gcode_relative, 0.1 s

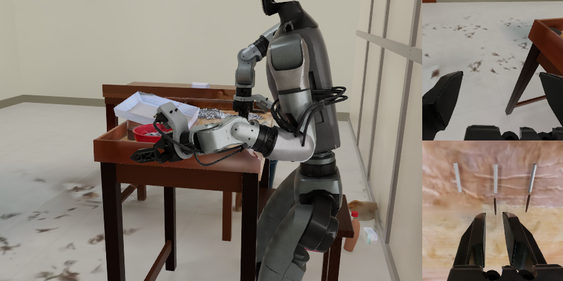R 153 -245 30, 0 -1 -100, -3 100 -1, 16. L 287 214 84, 92 -24 -30, -24 -97 4, 82. Camera -68 1071 367, 23 -93 -27, -97 -24 1

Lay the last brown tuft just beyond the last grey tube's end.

T1 G91 G1 X19.5 Y-1.7 Z1.3 A0.3 B0.0 C-2.8 S17.3
T2 G91 G1 X0.0 Y0.0 Z0.0 A0.0 B0.0 C0.0 S81.8
